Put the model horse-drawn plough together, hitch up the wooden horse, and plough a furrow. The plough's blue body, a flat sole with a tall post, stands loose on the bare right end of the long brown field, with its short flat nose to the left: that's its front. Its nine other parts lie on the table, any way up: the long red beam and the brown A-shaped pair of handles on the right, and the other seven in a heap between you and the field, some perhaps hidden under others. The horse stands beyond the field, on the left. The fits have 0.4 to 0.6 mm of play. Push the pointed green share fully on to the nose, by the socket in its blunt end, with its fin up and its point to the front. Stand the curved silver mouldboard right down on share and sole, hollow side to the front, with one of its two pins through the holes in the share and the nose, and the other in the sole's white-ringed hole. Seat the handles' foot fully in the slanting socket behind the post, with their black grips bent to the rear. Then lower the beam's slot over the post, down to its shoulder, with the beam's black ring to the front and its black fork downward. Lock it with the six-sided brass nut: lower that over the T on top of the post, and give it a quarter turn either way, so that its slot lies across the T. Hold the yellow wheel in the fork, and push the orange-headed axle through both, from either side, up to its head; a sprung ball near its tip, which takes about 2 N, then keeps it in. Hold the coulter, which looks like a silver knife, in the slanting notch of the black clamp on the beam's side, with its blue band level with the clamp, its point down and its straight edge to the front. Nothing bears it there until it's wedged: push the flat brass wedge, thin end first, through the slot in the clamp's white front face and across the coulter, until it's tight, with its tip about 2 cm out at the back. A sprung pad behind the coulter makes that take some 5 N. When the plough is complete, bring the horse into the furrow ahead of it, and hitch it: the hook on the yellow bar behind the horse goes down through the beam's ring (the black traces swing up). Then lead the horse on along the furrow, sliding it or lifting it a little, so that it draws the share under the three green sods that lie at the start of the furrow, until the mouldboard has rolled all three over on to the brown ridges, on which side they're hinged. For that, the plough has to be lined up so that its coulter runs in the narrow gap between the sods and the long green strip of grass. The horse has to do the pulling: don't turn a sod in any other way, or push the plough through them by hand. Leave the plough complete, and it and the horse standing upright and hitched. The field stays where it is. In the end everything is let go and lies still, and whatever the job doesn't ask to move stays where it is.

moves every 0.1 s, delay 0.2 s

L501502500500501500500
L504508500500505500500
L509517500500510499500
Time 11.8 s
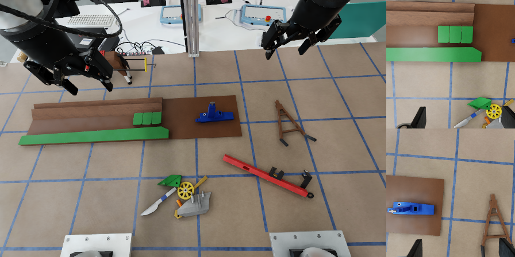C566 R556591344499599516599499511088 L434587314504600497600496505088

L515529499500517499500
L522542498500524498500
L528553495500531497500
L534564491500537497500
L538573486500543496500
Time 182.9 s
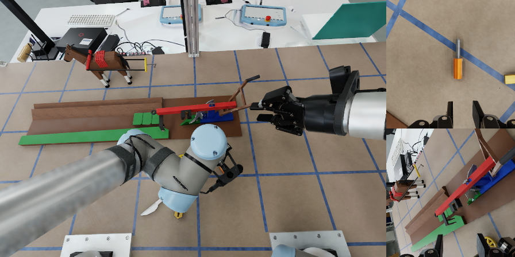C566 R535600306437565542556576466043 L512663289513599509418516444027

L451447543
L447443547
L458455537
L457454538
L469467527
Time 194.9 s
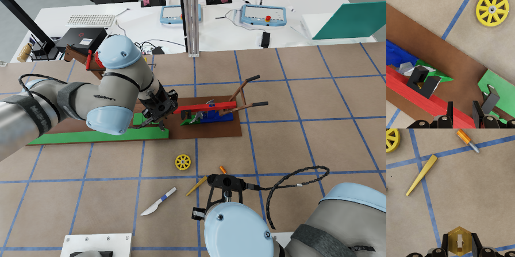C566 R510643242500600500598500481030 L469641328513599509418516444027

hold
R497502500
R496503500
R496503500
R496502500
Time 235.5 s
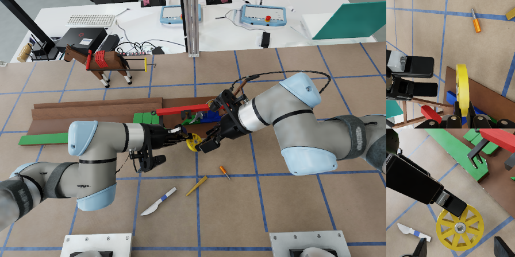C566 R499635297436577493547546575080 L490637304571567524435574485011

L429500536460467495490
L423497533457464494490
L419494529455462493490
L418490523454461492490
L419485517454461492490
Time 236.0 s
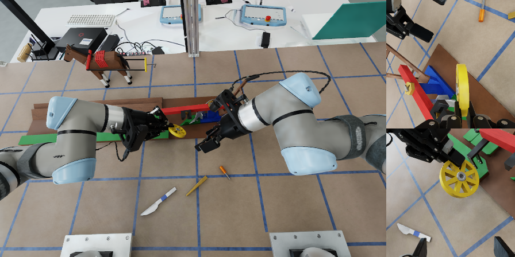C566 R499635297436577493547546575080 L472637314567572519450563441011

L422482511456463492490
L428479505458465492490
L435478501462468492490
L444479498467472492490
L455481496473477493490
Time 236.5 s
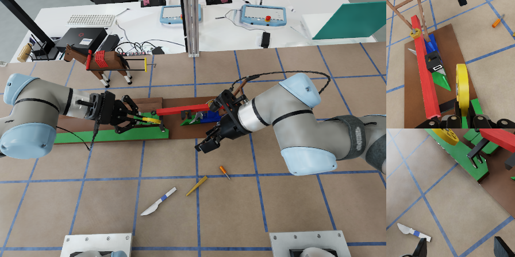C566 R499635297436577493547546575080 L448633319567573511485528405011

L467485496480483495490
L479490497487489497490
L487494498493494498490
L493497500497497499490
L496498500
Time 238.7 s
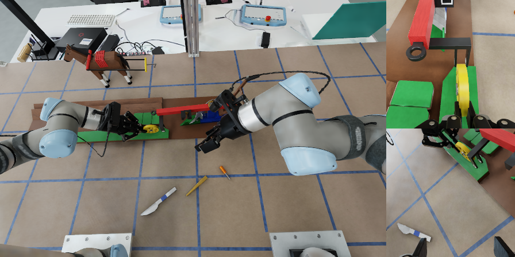C566 R499635297436577493547546575080 L441664322570571507509501400011

L500497500
L499496500
L499496501
L498497501
L498498502
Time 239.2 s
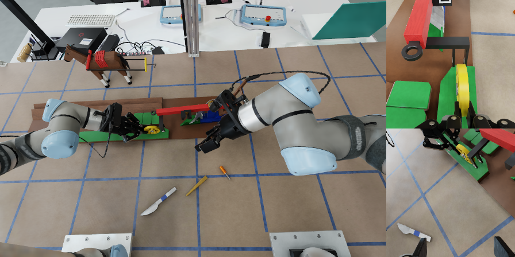C566 R499635297436577493547546575080 L442665321570571507509500400011

L498499502
hold
hold
hold
R501504498499500498500
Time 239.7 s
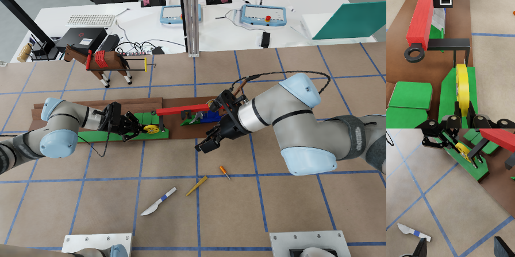C566 R499635297436577493547546575080 L441664322570571507509501400011

R504515494495501493500
R509531488491503485500
R515548482486505476500
R523562476483507467500
R531570472482508460500
R539572470484509454500
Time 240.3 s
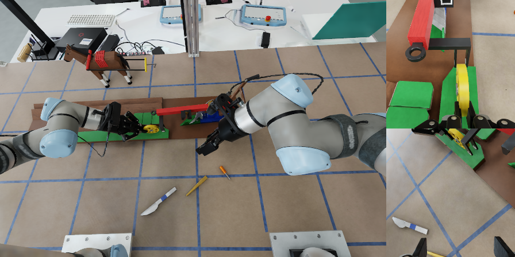C566 R501641295444582489553545571080 L441664322570571507509501400011

R544568472487510452500
R546560475491509452500
R544549481495508455500
R539537486498506461500
R529525491500504470500
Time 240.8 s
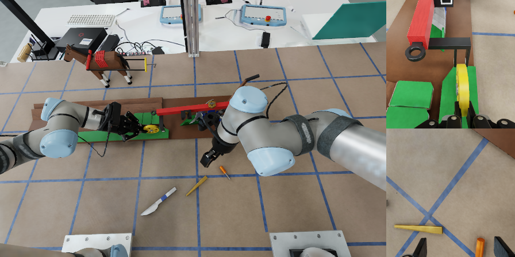C566 R512662287484596478576526559080 L441664322570571507509501400011

R519516495500502480500
R511509497500501489500
R506505498500501494500
R503503499
R501502499
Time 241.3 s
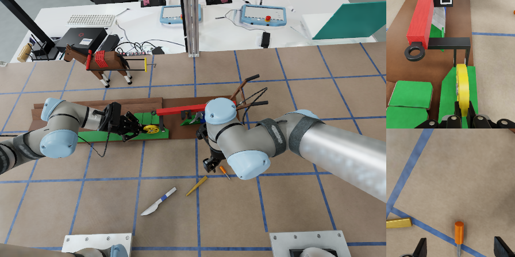C566 R520669284511597478583503556080 L441664322570571507509501400011

hold
hold
hold
hold
hold
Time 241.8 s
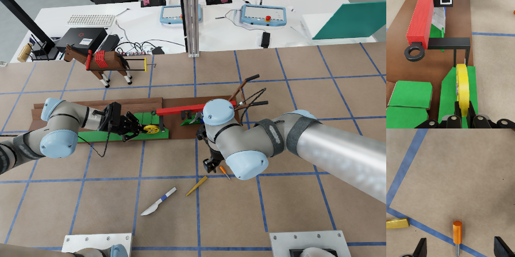C566 R520670284513596477583501555080 L441664322570571507509500400011

hold
R501502499500500500460
R501505498500500500460
R501507498500500500460
R501509497
R501509497500499500460
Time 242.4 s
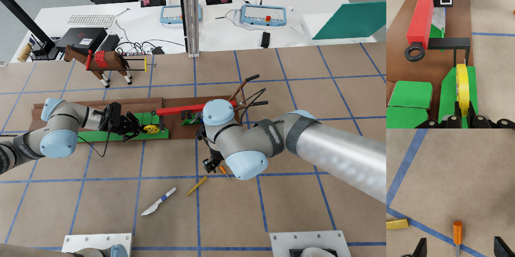C566 R520670284514596477583501555074 L441664322570571507509501400011

R501508497500499500474
R501508497500499500488
R502507498500500500488
R502507498
R502506498
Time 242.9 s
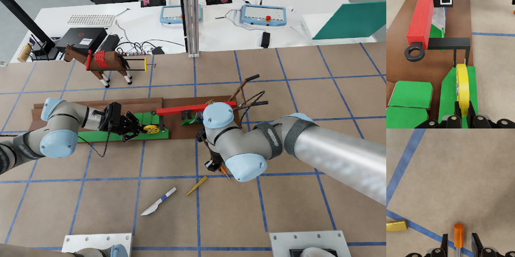C566 R520672283514596477583501556031 L441664322570571507509501400011

R502506498
R501505498
R501505499
R501505499
R501505499
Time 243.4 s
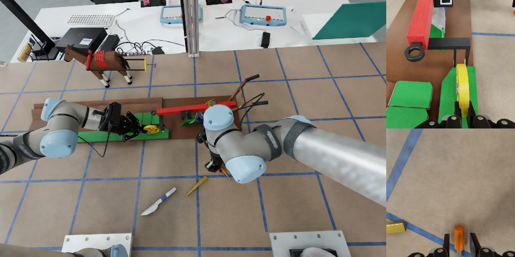C566 R521674283514596478583501556027 L441664322570571507509501400011

R501505499
R502505499
R502504499
R502504499
R502504499
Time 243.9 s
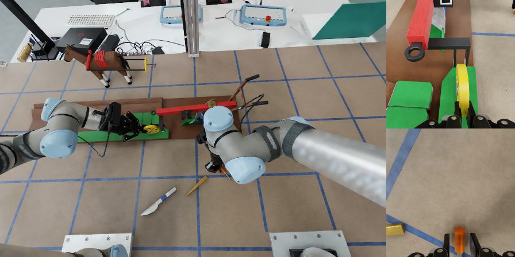C566 R521676282514596478583501556027 L441664322570571507509501400011

R501504499
R501503499
R501502499
hold
hold
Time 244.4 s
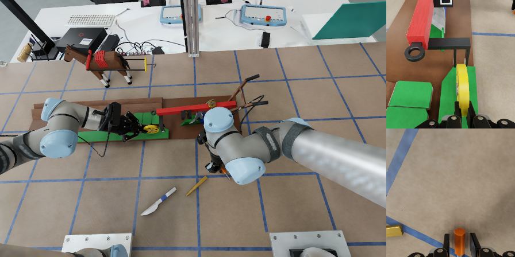C566 R521677282514596478583501556027 L441664322570571507509501400011

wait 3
R500500500500500500473
R500500500500500500473
R500500500500500500473
hold
R500500500500500500485
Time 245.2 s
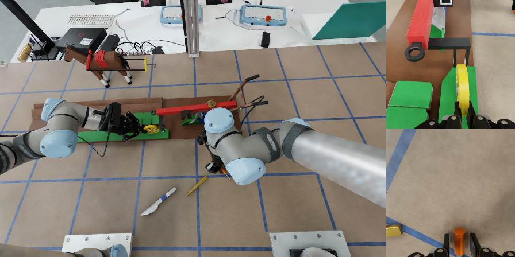C566 R521677282514596477583501555021 L441664322570571507509501400011

R500500500500500500488
R500500500500500500488
R500500500500500500488
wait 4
R499482500501499500490
R499464500
R493460503505491502490
R487461505509484504490
R487473505508485503490
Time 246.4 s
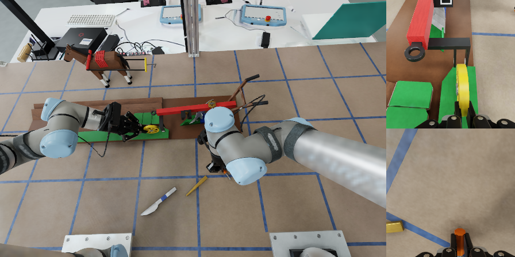C566 R521674282514596478583501556012 L441664322570571507509501400011

R490483504507488503490
R494491502504493501490
R497495501502496501490
R498497500
R499498500
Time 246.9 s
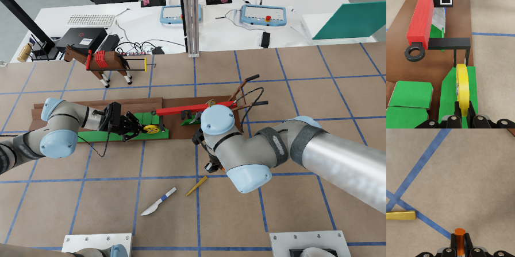C566 R518666283513598486575499566012 L441664322570571507509501400011

hold
hold
hold
hold
hold
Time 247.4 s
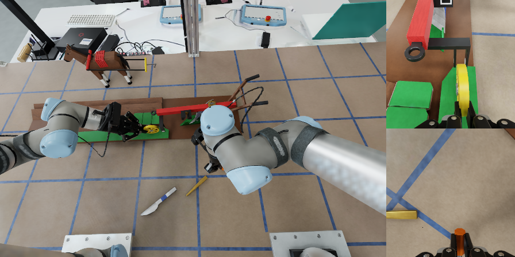C566 R518666283513598487574499567012 L441664322570571507509501400011

R494500502504494501490
R488500504508487503490
R483500506512480504490
R480500507515475505490
R478500508516472505490
R477500508517471505490
R476500508517470505490
R476499508517470506490
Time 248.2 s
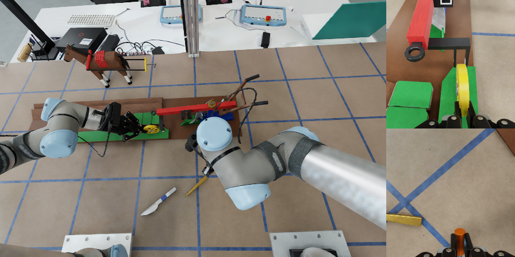C566 R513666285510600501560493580012 L441664322570571507509501400011

R475499508517470506490
R475499508517470506490
R475499508517471506490
R475500507517471506490
R475500507517471505490
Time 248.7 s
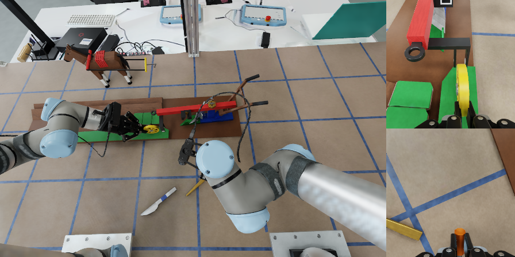C566 R506666287500598520533481592012 L441664322570571507509501400011

R475500507517470505490
R475500507517470505490
R475500507517470505490
R475500506517470506490
R475500506517470506490
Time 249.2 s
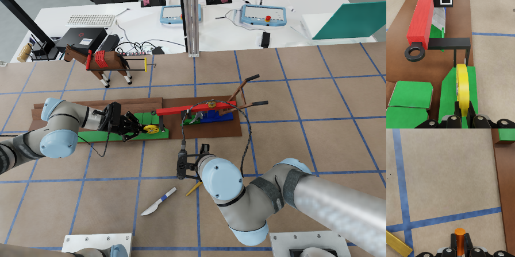C566 R498665290486592535506465593012 L441664322570571507509501400011

R476500507517471506490
R476500507517471506490
R476500507517471506490
R475500507517471505490
R475500507517470505490
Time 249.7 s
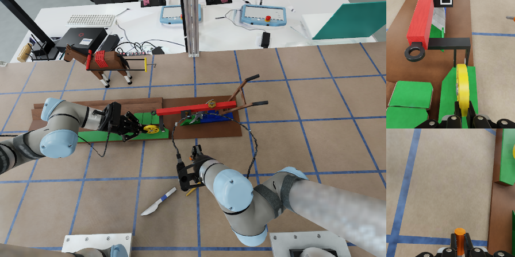C566 R491665292468584544481449584012 L441664322570571507509501400011

R475500507517470505490
R475500506517470506490
R476500506517470506490
R476500506517471506490
R476500506517471506490
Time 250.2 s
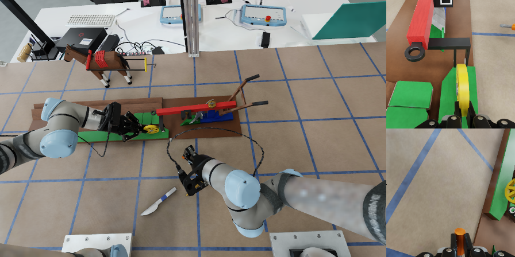C566 R483665294449573545461434564012 L441664322570571507509501400011

R476499507517471506490
R476499507517471506490
R476499507517471506490
R476500507517470506490
R476500506517471506490
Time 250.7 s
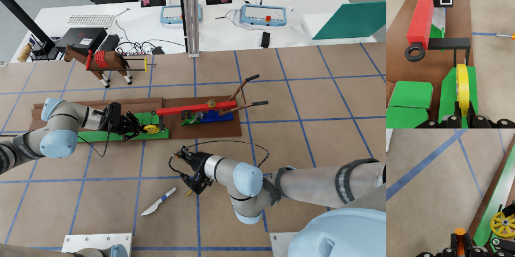C566 R475665295432562538450422537012 L441664322570571507509501400011

R477500506517472506490
R482500505513478505490
R485500507510483503490
R487501508507487502490
R488501510506490502490
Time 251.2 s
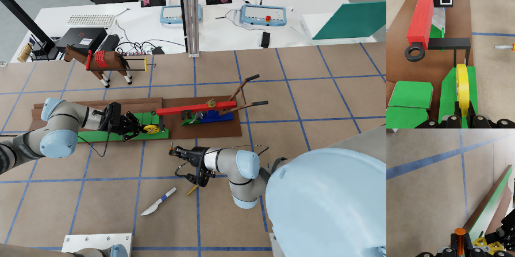C566 R468664297419552526448415508012 L441664322570571507509501400011

R489501511505491502490
R491501510504493501490
R492501510503495501490
R494501510501497500490
R495501510
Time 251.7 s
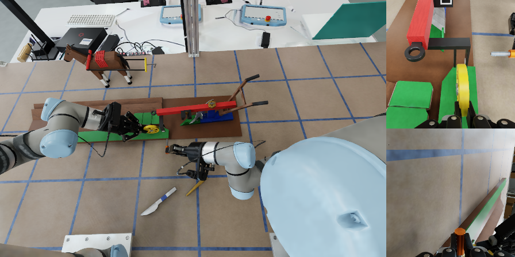C566 R465664299415549520449414497012 L441664322570571507509501400011

R495501509
R496502509
R496502508
R496502507
R496502506
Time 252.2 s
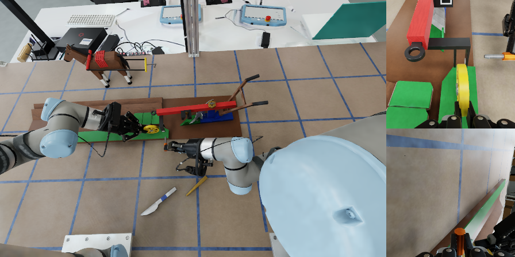C566 R463664302415549519449414495012 L441664322570571507509501400011

R497502506
R497502505
R498501505
R498501504
R498501504
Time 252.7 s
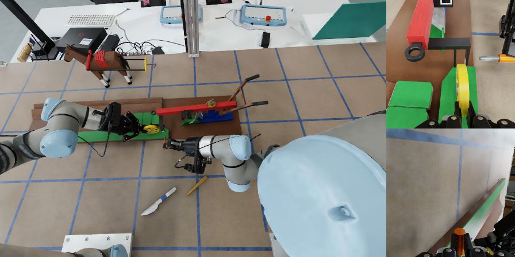C566 R462664304415549519449414495012 L441664322570571507509501400011

R498502504
R498502504
R498502504
R498502504
R498502504
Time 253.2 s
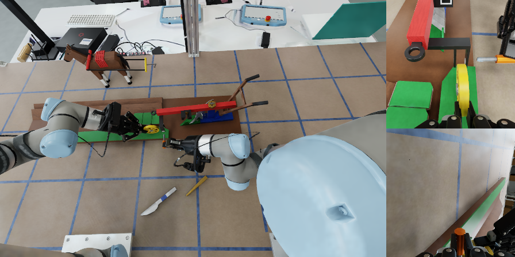C566 R462664305415549519449414495012 L441664322570571507509501400011

R498502504
R498502504
R499502503
R499502502
R499502502
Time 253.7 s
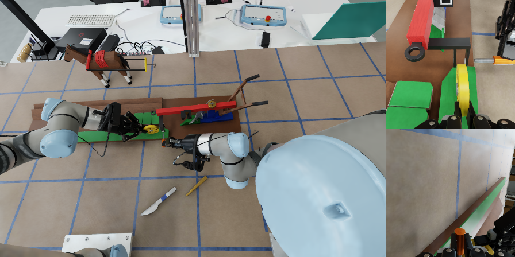C566 R461664306415549519449414495012 L441664322570571507509501400011

R500501501
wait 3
L502503500500501500490
L504506500501502500490
L508506500
L511505501
L513503501
L514502501
